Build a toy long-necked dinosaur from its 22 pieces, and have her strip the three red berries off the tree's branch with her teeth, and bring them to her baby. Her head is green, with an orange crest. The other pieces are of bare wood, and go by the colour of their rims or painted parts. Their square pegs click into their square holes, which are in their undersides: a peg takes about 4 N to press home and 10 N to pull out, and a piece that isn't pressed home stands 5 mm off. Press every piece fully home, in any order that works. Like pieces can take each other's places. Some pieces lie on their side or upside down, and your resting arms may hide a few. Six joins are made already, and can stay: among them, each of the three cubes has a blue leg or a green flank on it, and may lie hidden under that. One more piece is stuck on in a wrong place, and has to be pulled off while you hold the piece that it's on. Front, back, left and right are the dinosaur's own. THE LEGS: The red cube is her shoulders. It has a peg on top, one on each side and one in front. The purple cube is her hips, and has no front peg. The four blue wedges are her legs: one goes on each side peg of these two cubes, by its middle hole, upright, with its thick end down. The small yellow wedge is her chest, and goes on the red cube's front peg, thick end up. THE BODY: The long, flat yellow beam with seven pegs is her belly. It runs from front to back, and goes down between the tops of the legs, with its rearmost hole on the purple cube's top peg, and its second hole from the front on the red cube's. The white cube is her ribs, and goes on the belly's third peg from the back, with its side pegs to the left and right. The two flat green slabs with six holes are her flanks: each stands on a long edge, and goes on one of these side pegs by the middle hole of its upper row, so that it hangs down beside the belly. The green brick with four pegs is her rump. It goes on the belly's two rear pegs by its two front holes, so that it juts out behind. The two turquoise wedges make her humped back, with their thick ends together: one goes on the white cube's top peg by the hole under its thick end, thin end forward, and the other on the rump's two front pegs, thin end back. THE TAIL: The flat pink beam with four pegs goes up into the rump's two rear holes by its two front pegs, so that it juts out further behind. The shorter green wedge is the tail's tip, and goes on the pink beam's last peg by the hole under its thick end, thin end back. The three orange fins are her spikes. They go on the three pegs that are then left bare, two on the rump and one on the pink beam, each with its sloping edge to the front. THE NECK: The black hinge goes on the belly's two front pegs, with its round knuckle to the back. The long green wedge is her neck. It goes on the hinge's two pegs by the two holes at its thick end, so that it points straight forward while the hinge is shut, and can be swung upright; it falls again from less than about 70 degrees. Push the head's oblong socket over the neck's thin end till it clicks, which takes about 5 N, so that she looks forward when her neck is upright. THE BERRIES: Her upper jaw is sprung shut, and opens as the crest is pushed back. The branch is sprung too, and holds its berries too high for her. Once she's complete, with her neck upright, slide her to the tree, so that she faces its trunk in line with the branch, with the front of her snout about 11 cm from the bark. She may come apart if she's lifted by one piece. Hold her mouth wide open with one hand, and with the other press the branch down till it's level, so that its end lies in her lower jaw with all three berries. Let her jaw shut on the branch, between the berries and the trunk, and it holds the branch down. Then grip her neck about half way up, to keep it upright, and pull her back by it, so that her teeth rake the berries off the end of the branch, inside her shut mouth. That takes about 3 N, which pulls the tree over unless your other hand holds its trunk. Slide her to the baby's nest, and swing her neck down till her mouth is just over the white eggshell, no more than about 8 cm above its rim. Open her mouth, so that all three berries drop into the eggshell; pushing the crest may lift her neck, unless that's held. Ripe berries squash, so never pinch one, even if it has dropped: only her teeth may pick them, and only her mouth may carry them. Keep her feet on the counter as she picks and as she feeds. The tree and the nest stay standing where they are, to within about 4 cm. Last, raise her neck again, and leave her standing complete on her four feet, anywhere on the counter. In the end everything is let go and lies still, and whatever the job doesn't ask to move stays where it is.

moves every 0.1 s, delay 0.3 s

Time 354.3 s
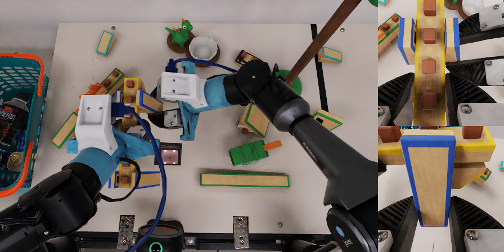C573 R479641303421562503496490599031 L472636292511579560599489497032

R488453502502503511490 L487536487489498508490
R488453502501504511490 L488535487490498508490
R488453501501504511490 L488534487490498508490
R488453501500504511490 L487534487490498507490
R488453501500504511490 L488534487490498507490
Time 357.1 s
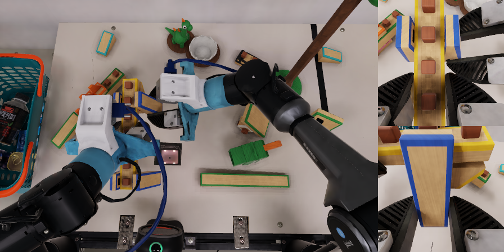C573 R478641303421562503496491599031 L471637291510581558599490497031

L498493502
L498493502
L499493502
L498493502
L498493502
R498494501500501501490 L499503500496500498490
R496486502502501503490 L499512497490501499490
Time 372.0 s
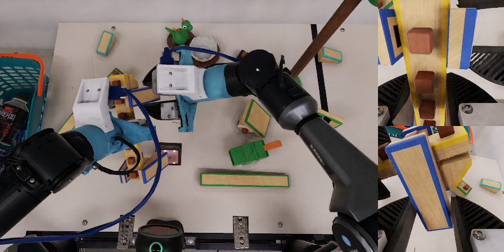C573 R477632307420559509494477597038 L471640292515590541599484500033

R488477490497499507490 L489537479487502511490
R488477490497499507490 L489537479487502510490
R489477490497499507490 L489537479487502510490
R488477490497499507490 L490537479487502511490
R488477490497499507490 L490537479487502511490
R489477490497499507490 L490537479487502510490
R489477490497499507490 L490537479487502510490
R488477490497499507490 L490537479487502511490
R489477490497499507490 L490537479487502511490
R500500500500500500490 L500500500500500500490
hold
R500502500 L499507497
R501507500 L498512496496500503490
R501510499 L498515495496500504490
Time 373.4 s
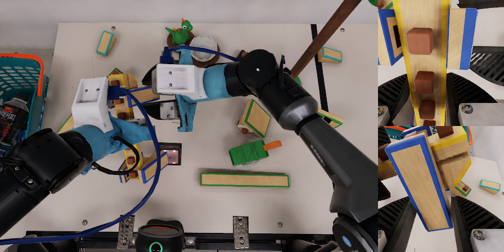C573 R476630307419557510495476597039 L471638292515589543598483501033

R501511499 L498516494496501504490
R501511498 L498516494495501504490
R501512498497500499490 L499512495496501503490
R501512498497500499490 L500505498498500501490
R501512498497500499490 L500502499499500500490
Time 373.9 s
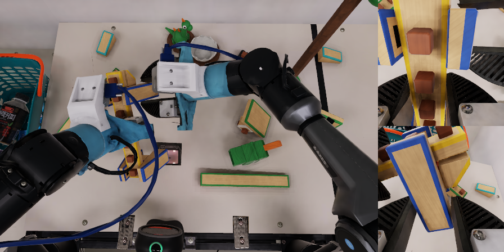C573 R476628307418556510495475597039 L471637292516589544598482501033

R501513498497500498490 L500504499
R501514498497500498490 L500507498
R501514498497500498490 L501508498
R502514498497500498490 L501509498
R501514498497500498490 L501509498
R501514498497500498490 L501509498
R502514498497500498490 L501509498
R502514498497500498490 L501509498
R501514498497500498490 L501509498
R501515498497500497490 L501509498
R502515498497500497490 L501509498
R502514498496500498490 L501509498
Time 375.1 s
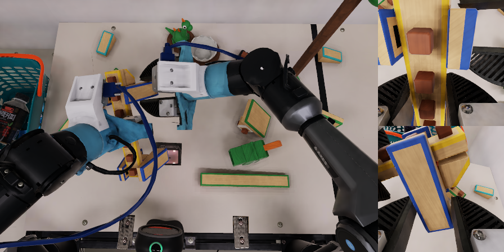C573 R476627307417555511495474596039 L470636292516588544598481501033

R502514498496500498490 L501509498
R501515498497500497490 L501509498
R501511499498500498490 L501509498
R500504500499500500490 L501509498
R500500500 L501509498
L501509498
R500503500 L501509498498501502490
R500505500 L501510498498501502490
R501507499 L501511497497501502490
R501507500 L501511497497501502490
R501507500 L501511497497501502490
R501507499 L501511497497501502490
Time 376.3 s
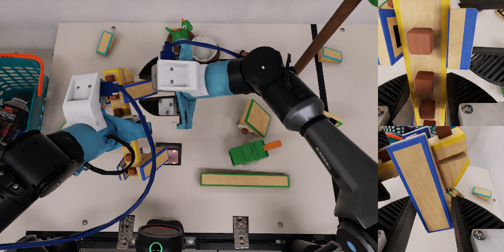C573 R476626307417554511495473596039 L470635293517588545598480501033

R501507499 L501511497497501502490
R501507500 L501511497497501502490
R501507500 L501511497497501502490
R501507499 L501511497497501502490
R501507500 L501511497497501502490
R501507500 L501511497497501502490
R501507499 L501511497497501502490
R501507500498500499514 L498499494497501503490
R501507500498500499510 L495487490497501502490
R510502498499500499507 L496490491497501502490
R524515508505500493500 L500492493
R527521512506501491500 L501499495
R529526514506501490500 L500502495
R531540519506502486500 L501497498
R530560525506503482500 L503489502503500498490
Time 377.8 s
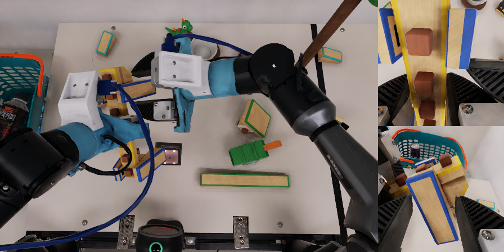C573 R474608300409541506497479598048 L469635290514590540599484501033

R527567530506503481500 L503487503503500498490
R525570530507503481500 L503487503503500498490
R524571530507503481500 L502487503504500498490
R524571531507503481500 L502487503504500498490
R524571531506504481500 L502487503503500498490
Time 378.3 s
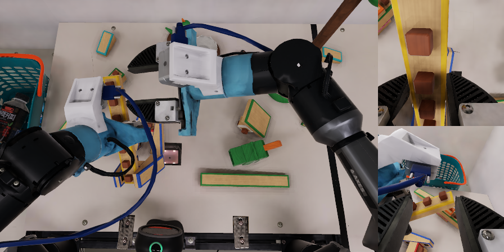C573 R476602298408538505497480598048 L469636289513591539599485501033

R524571531506504481500 L502487504503500498490
R524571531506503481500 L502487504504500498490
R524571531507503481500 L502487504504500498490
R524571530507503481500 L502487504503500498490
R523571530507503481500 L502487504503500498490
R523571530506503481500 L502487504504500498490
R523571531506504481500 L502487504504500498490
R500500500500500500500 L500500500500500500490
hold
R504516508502501496500 L500498501
R509548525505504488500 L501493502
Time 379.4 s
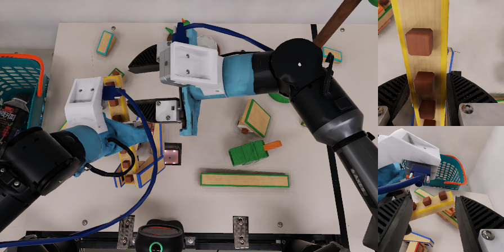C573 R476600297407536504497481598048 L469637289513591538599485501033

R511569537505506483500 L502490503503500498490
R512573540505507482500 L502490503503500498490
R508555532504506486500 L502490503503500498490
R503522514502503494500 L502490503503500498490
R501507505501501498500 L502490503503500498490
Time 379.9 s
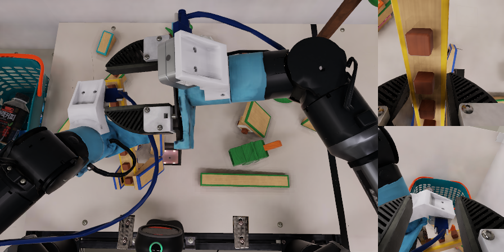C573 R473584288403523498494484599048 L469639288512592536599487501033

R502520513503502495500 L502491503503500498490
R503543529505506490500 L502491503
R502563543505509485500 L502492503
R501569548505510483500 L502492503
R501570548506510483500 L502492503
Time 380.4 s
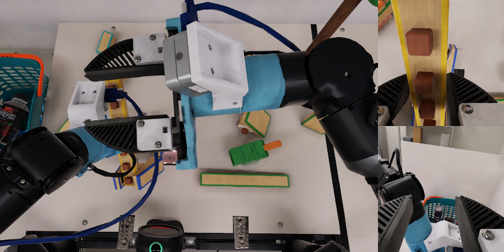C573 R473568277401509490488487598048 L469639288512592537599487502033

R501570549506511483500 L502492503
R501570549506511483500 L502492503
R501570549506510483500 L501493502
R502570549506510483500 L501495502
R502570549506510483500 L501498501
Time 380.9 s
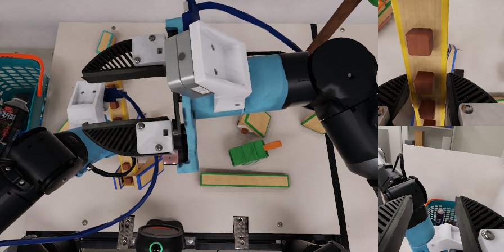C573 R473568277401509489488487599048 L469638288512592537599486502033

R502570549506511483500
R502570549506511483500
R502570550506511483500
R502570549506511483500
R500500500500500500500
hold
R499515511502502496500
R496545531505506489500
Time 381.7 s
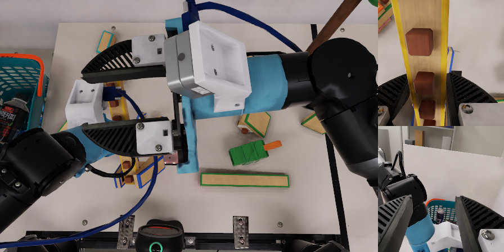C573 R473565276401507488488489599048 L469637289513591538599485501033

R491566545504509485500
R490569549504510484500
R490569550504510484500
R491569550505510484500
R491568549505510484500
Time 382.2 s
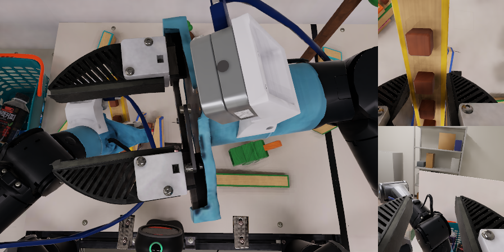C573 R475550265402494481482489598048 L469637289513591539599485501033

R491569549505510484500
R491569550504510484500
R491569550504510484500
R491568549504510484500
R491569549505510483500
R490569550505510483500
R491569549505510484500
R491568549505510484500
R491569550505510484500
R491569550505510483500
R491569549505510483500
R491569549505510484500
R491569550505510484500
R491569550505510484500
R491569549505510484500
R490569549505510483500
R500500500500500500500
hold
R497515510502502496500
R489543532505506490500
R481562547504509485500
R480566550504509484500
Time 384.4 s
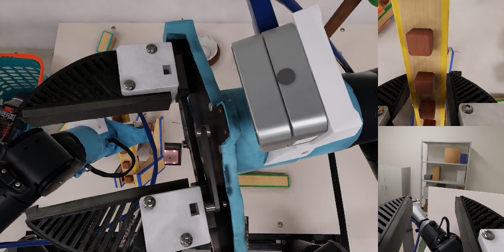C573 R480534253405480474476490597048 L469637289513591539599485501033

R480566551504509484500
R480567551504509484500
R480566550504509484500
R480567550504509484500
R479567551504509483500
R479567550504509483500
R481571553504511482500
R486583560503515477500
R486582560504515478500
R493596567502519472500
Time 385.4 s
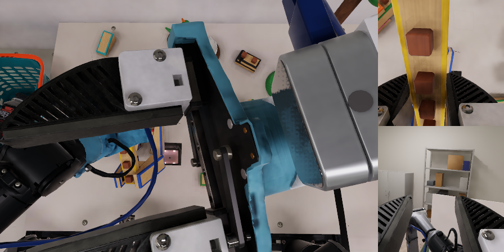C573 R480534252406479474475491596048 L469637289513591539599485501033

R493589564503517475500
R504605573501523469500
R502596568502520472500
R499584562502516476500
R512599570500522471500
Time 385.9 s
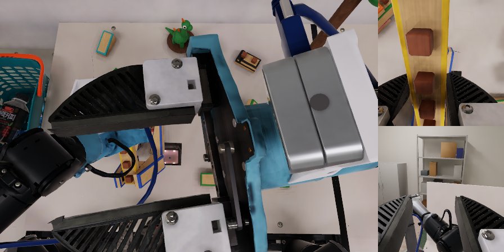C573 R482543257402491483483496599048 L469637289513591539599485501033

R512594568501520473500
R508586564502518476500
R524602571499523470500
R522596567500522472500
R517586564501518475500
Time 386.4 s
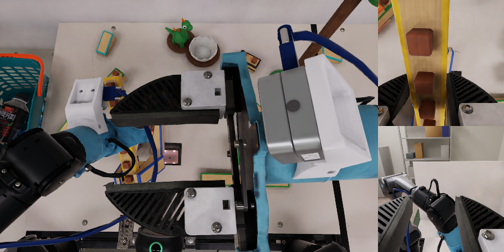C573 R486556262400507496496502600048 L469637289513591539599485501033

R534601569499524470500
R533594566500522473500
R527584562500519476500
R544598565499524470500
R541590561500522472500
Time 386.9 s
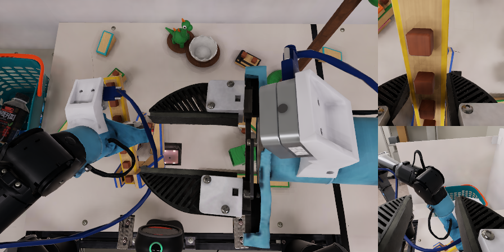C573 R493569267403522508510507599048 L469637289513591539599485501033

R534580558501519475500
R550592559499523471500
R547585557500521474500
R563599556497525469500
R553586552499520472500
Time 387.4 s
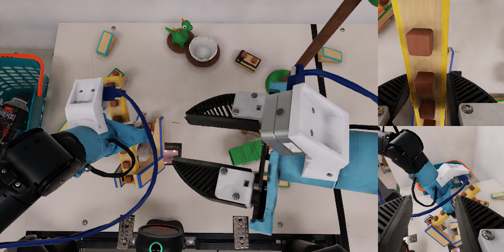C573 R500580271408535519524509597048 L469637289513591539599485501033

R563589548498522470500
R553576544499517474500
R557577541499517473500
R553572539499515475500
R546565537500512477500
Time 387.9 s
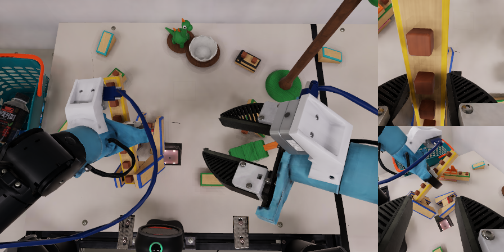C573 R512595275420550533543511590048 L469637289513591539599485501033

R539557536501509479500
R535552535502507480500
R534551535502506481500
R534551534502506481500
R534551534502506481500
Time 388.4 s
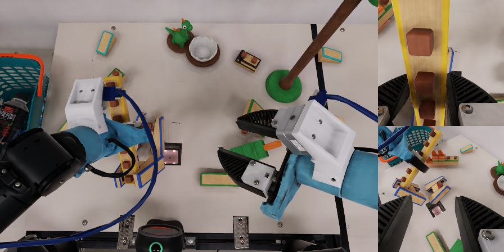C573 R516600276425555537550510586048 L469637289513591539599485501033

R533550534502506481500
R533550534502506481500
R533550534502506481500
R533550534502506481500
R533550534502505481500
R533551534502505481500
R533551534501506481500
R532551534501505481500
R532550534501505481500
R532550534502505481500
R500500500500500500500
hold
R507512509500501496500
R518536526500504488500
R523549535500506483500
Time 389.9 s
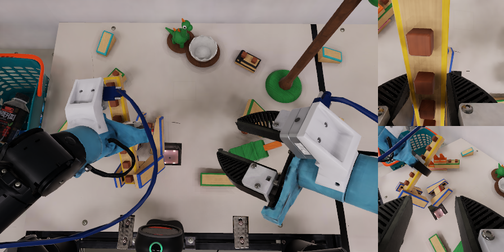C573 R512591270419547535547516587048 L469637289513591539599485501033

R524551536500506482500
R524551537500506482500
R525551538500506482500
R525551537500506482500
R525551537500506482500
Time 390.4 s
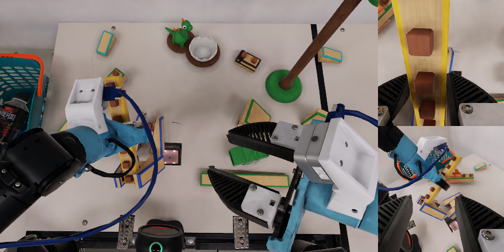C573 R511588267416543534545518588048 L469637289513591539599485501033

R524551537500506482500
R524551537500506482500
R524551537501506482500
R525551537501506482500
R525551538501506482500
R525551537500506482500
R524551537500506482500
R524551537500506482500
R524551537501506482500
R525551537501506482500
R525551538501506482500
R525551538500506482500
R524551537501506482500
R524551537501506482500
R524551537500506482500
R525551538501506482500
R525551538501506482500
R525551537501506482500
R524551537501506482500
R524551537500506482500
R524551537500506482500
R525551538501506482500
R525551538501506482500
R525551537501506482500
R524551537500506482500
R524551537500506482500
R524551537501506482500
R525551538501506482500
R525551538501506482500
R525551538500506482500
R524551537500506482500
R524551537500506482500
R524551537501506482500
R525551538501506482500
R525551538501506482500
R525551538500506482500
R524551537500506482500
R524551537500506482500
R524551537501506482500
R525551538501506482500
R525551538501506482500
R525551537500506482500
R531561545501507478511
R530561545501507478511
R530559544501507479507
R529556542501507480500
